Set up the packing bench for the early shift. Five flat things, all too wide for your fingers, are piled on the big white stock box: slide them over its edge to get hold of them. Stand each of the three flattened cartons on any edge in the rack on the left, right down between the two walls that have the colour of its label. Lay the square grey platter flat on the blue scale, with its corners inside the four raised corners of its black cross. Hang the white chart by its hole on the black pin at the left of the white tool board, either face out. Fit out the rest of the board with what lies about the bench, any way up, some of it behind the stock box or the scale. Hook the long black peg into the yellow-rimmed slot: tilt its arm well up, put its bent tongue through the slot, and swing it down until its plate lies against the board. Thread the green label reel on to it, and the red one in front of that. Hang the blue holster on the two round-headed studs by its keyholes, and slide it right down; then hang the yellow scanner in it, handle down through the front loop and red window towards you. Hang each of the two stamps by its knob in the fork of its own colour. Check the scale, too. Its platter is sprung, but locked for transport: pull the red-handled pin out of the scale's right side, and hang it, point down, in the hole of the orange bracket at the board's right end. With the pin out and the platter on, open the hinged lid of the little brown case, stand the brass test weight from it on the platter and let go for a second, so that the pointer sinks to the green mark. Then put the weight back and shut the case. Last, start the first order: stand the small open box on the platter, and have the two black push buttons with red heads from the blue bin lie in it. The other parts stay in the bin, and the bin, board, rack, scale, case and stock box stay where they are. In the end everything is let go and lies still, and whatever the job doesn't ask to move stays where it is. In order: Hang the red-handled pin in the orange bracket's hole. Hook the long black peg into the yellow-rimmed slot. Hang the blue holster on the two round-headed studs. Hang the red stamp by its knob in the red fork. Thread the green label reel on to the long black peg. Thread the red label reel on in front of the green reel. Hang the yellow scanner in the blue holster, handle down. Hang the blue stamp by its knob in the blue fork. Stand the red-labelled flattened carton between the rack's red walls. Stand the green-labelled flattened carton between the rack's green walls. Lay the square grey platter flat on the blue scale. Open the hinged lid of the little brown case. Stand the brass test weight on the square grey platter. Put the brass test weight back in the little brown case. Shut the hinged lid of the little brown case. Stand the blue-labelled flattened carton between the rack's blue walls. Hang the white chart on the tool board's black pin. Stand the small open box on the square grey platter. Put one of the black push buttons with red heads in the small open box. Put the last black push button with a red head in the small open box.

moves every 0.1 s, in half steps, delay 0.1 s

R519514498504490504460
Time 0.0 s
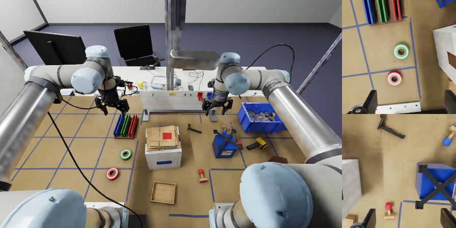C547 R560652384499600492600502507087 L431639372496600493599503486087

R538526497511480510460
R575554493519458521460
R606578489528440530490
R637600486536422539465
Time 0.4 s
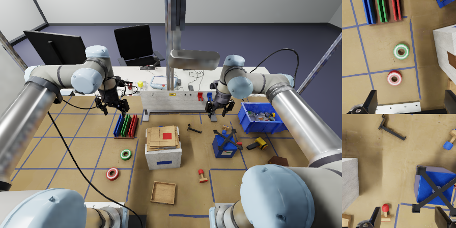C547 R565655384495600495599506516068 L431639372496600493599503486087

R657614483543410544479
R668624482548402547492
R676628479550398548492
R683632478553396551500
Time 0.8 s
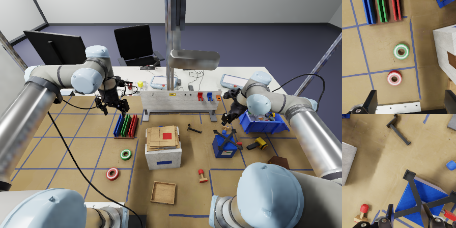C547 R582668382477597505585517549041 L431639372496600493599503486087

R691636478554392552500
R698642477555388555500
R704646473558386558500
R702644472558386558500
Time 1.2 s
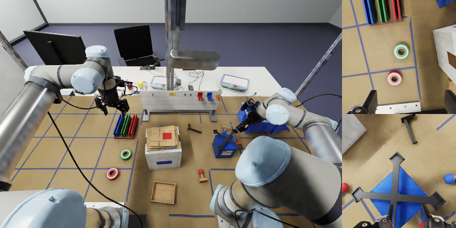C547 R600681380458590509557519580040 L431639372496600493599503486087

R702642472558388558500
R678622476553402551500
R649604479545418545500
R609576484533442532500
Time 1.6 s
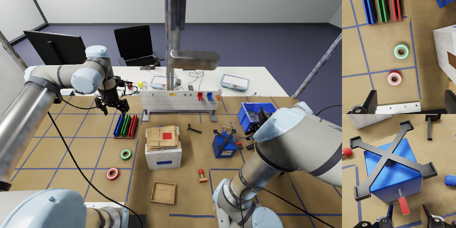C547 R620695377439579503519511598040 L431639372496600493599503486087

R569550488520464522500
R538528492512480513500
R520514497506490505500
R510506498
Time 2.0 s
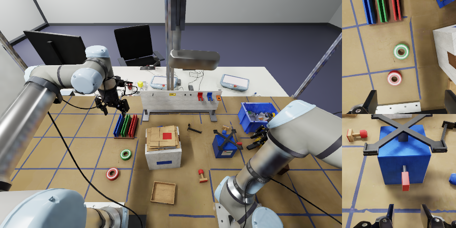C547 R630702376430571499499501600040 L431639372496600493599503486087

R505502498
hold
hold
hold
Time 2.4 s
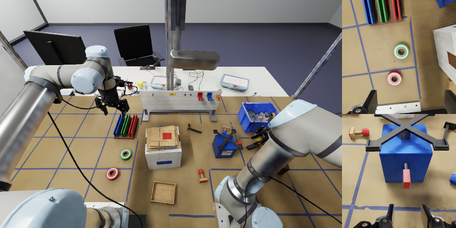C547 R631703375429571498497500600040 L431639372496600493599503486087

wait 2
R479504501
R462510501
R436520501
R417526501
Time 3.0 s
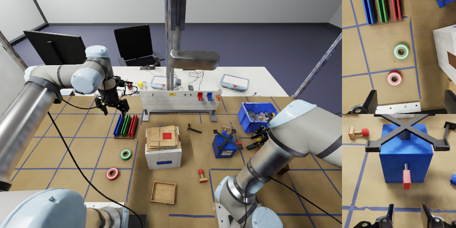C547 R630703375430571498498500600040 L431639372496600493599503486087

R412536500
R411544500
R424546500
R436544499
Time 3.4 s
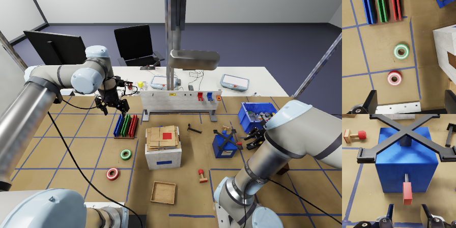C547 R620707376430571498498500600040 L431639372496600493599503486087

R449540499
R459534497
R471524499
R480518499
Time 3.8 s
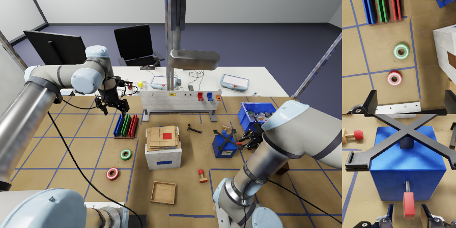C547 R614712375430571498498500600040 L431639372496600493599503486087

R489510499500500500460
R494506499500500500460
R496504500499500502460
R496502500
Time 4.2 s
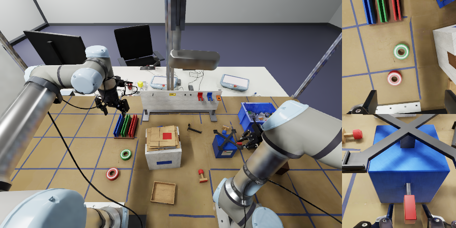C547 R612714375430571499498500600033 L431639372496600493599503486087

R496502500499500502472
R496502498500500500485
R498500499500500500485
R498500499500500500485
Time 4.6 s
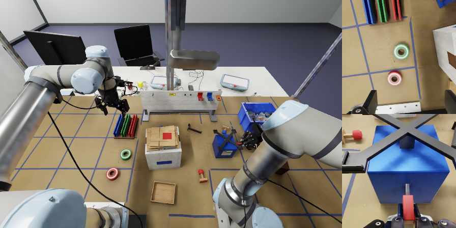C547 R612714375430571499498500600014 L431639372496600493599503486087

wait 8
R507500499
R513500500
R525500499
R536500500
R551500501
R562500502
R569500501
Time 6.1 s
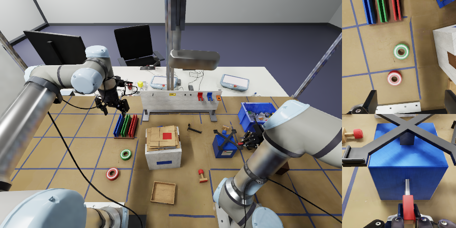C547 R615714375429571498498500600014 L431639372496600493599503486087

R575500502
R580500502
R584498502
R589498502
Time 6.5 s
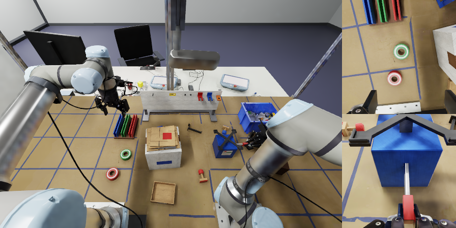C547 R623714376429571498498500600014 L431639372496600493599503486087

R593496502
R582480501
R572464500
R542424506504496497490
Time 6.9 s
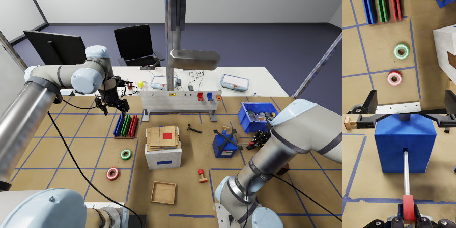C547 R632714376429571498498500600014 L431639372496600493599503486087

R518390509507494495490
R482364531526478484490
R453350553542464474490
R426346584560450461490
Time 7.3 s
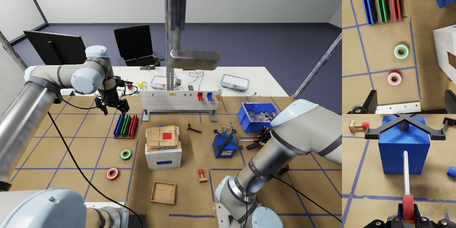C547 R636702377431572499494496600014 L431639372496600493599503486087

R408346606574440452490
R400352627581434442490
R394356639586430436490
R389362648586430432490
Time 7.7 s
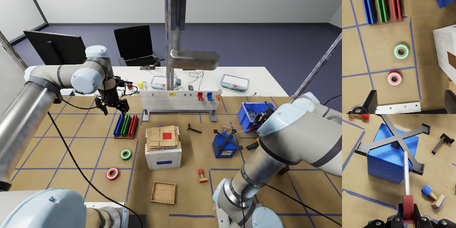C547 R626685389445584506469473591014 L431639372496600493599503486087

R387366656586430427490
R386368660584430423490
R387370662583430421490
R385374666581432420490
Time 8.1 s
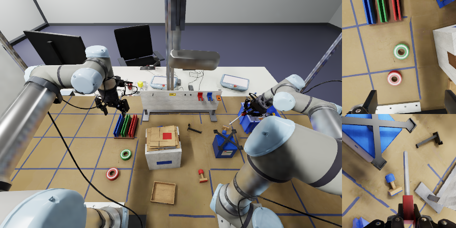C547 R614670408467591525435459564014 L431639372496600493599503486087

R382376667580432417490
R387388665575436419490
R392396660572440420490
R406414645562450431490
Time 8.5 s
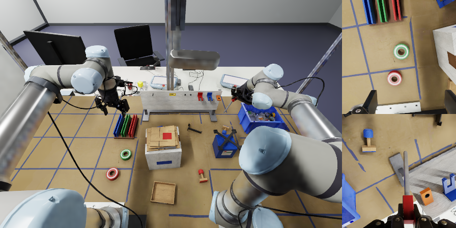C547 R602658426486588545411468533014 L431639372496600493599503486087

R419428629556458439490
R439446599541468454490
R454460573531478464490
R472474546521486477490
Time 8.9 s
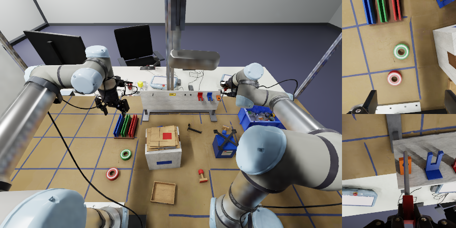C547 R590648444498575566401492506014 L431639372496600493599503486087

R484482528512492486490
R492488516506496492490
R498492508
R500494504
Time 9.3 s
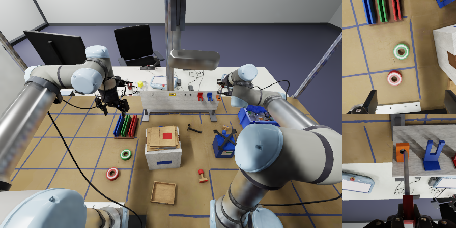C547 R588646448500571571400499502014 L431639372496600493599503486087

R501494503
R501496503
hold
hold
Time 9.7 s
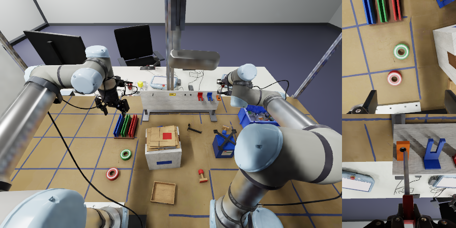C547 R588645449501570571400500501014 L431639372496600493599503486087

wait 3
R503502499504502500490
R503504499510502498490
R504508497510502498490
R504512497510502498490
R504516497505502498490
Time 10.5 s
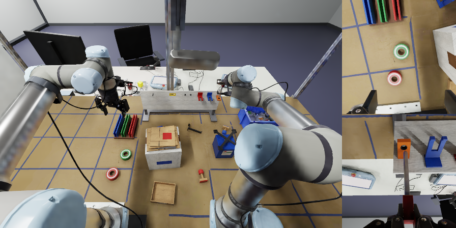C547 R588645449502568573400500502014 L431639372496600493599503486087

R503518499
R503522499
R501524498
R501518498
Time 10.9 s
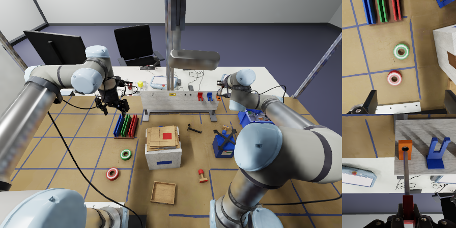C547 R588647449503567575400501503014 L431639372496600493599503486087

R499514497
R498510499
R498506499
R498506499
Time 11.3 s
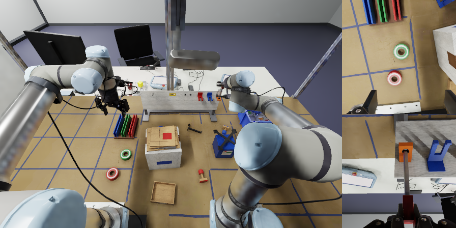C547 R588648449503566575400501503014 L431639372496600493599503486087

R498506499
R498506499
R500502500
hold
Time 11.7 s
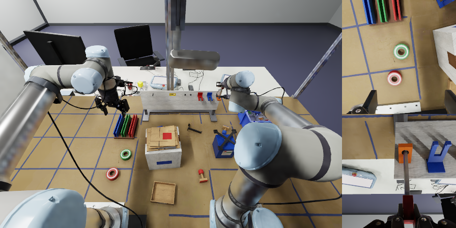C547 R588649449503567574400501503014 L431639372496600493599503486087

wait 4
R500490500
R500482500503500499490
R500476500
R500472500504500500490
R500484500
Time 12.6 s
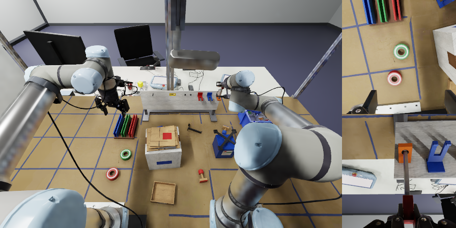C547 R588648449503567574400501503014 L431639372496600493599503486087

R500498500
R500514500
R500526500
R501536498
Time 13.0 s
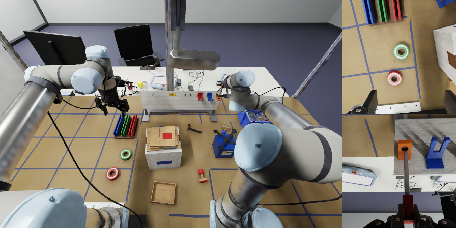C547 R588647449503566575400501503014 L431639372496600493599503486087

R503542499
R501558498
R503570499
R500582500
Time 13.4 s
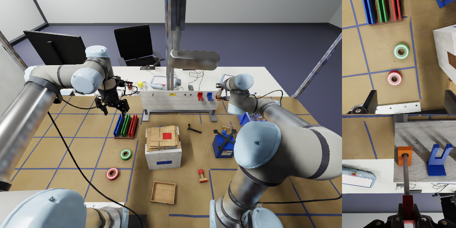C547 R588652449503566575400501503014 L431639372496600493599503486087

R500590500
R500584500
R501576498
R501568498
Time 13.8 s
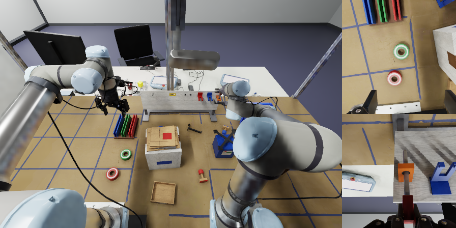C547 R588662449503566576400501503014 L431639372496600493599503486087

R501560498
R501544498
R501530498
R501518498500500500516
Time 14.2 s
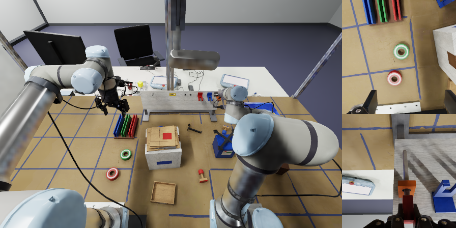C547 R588668449503565576400501503014 L431639372496600493599503486087

R501510498500500500516
R501506498500500500516
R501504498500500500516
R500500500500500500511
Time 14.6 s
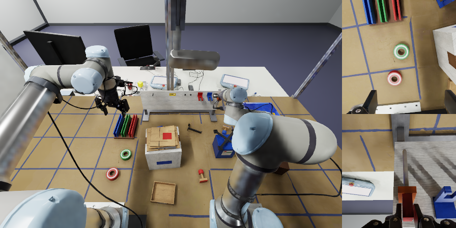C547 R588671449503565576400501503025 L431639372496600493599503486087

R500496500
R499496502
R499496502
R499496502
R499496502
R499494502
R500496500
hold
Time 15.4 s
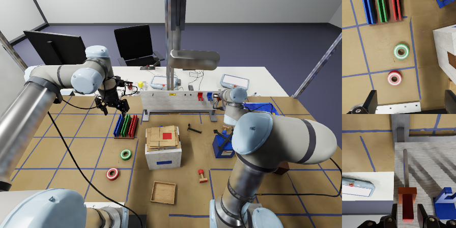C547 R588671449503566575400501503030 L431639372496600493599503486087

hold
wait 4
R500486482
R498470463
R495456439499506502500
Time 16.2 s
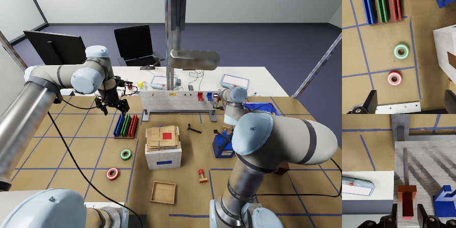C547 R588669449503565576400501503030 L431639372496600493599503486087

R491446421496510504500
R472480418489538517505
R455516421481562529505
R429566428471596544505
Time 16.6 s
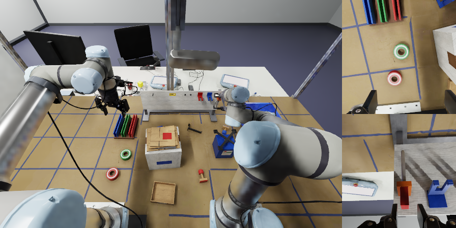C547 R587664440506567574400499509030 L431639372496600493599503486087

R411604433466620554505
R396628436460640561500
R388642437459650564500
R380652437456658565500
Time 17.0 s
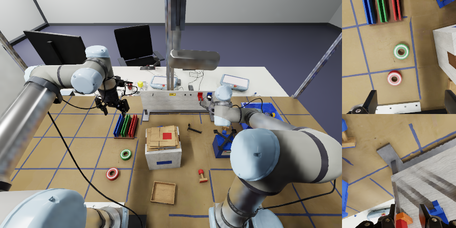C547 R577675432519579558416483551035 L431639372496600493599503486087

R374660434452666568500
R372662433451666570500
R371662432451666570500
R380650437454654564500
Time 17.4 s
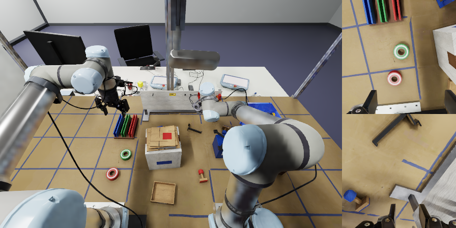C547 R565690426523592532460478589035 L431639372496600493599503486087

R390634442458640557500
R412606453464612545500
R434576467473582531500
R459546479484550519500
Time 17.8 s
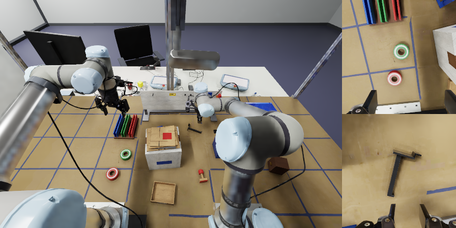C547 R552706420510599506518492598035 L431639372496600493599503486087

R477528488490530511500
R489514495495516506500
R496508498496508503500
R500504500
